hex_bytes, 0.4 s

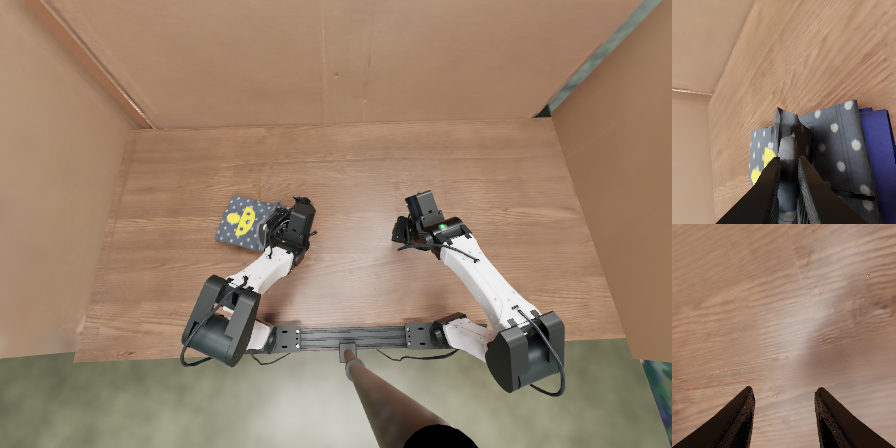R 180 806 257, -18 93 31, 93 26 -25, 39. L -185 831 331, -43 55 72, 57 78 -26, 12. Camera 930, -1 94 33, 100 1 0

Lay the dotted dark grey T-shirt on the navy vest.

800800800800800800906800800800800800800910
